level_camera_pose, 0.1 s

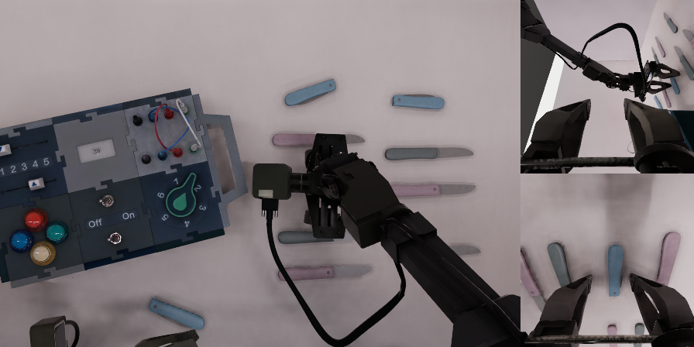R 182 832 48, 0 100 0, 3 0 100, 60. L -16 606 -139, 84 -1 54, 1 100 0, 44. Camera 844, 11 99 9, 99 -11 0
R545708262500600500503500600060 L496651215584499554501600500044

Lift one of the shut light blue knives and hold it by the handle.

R546708263499600501504499600019
